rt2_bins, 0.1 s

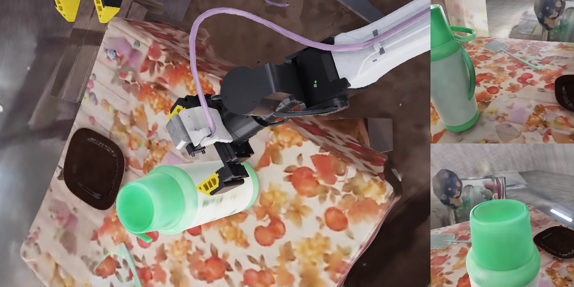R -360 24 181, -89 45 5, 45 89 0, 94. L -280 391 148, -92 -37 -12, -38 93 -1, 94. Camera -107 -298 711, -33 46 -83, 43 -71 -56

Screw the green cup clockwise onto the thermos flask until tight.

0 128 128 128 128 128 128 0 128 128 128 128 128 128 0
